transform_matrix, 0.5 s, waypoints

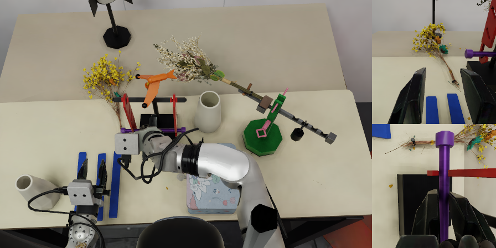R 374 98 92, 61 32 -72, 77 -3 64, 10. L 282 215 113, 100 -5 0, -5 -100 1, 34. Camera -9 -3 864, 46 -2 -89, -5 -100 -1
right matrix: -0.181 0.770 0.612 0.374 0.946 -0.034 0.324 0.098 0.270 0.637 -0.722 0.092; gripper: 0.010
left matrix: -0.001 -0.055 0.998 0.282 0.007 -0.998 -0.055 0.215 1.000 0.006 0.002 0.113; gripper: 0.034

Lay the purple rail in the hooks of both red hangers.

right matrix: -0.182 0.761 0.623 0.376 0.950 -0.028 0.312 0.095 0.254 0.648 -0.718 0.089; gripper: 0.025
left matrix: -0.002 -0.055 0.998 0.281 0.007 -0.998 -0.055 0.214 1.000 0.006 0.002 0.113
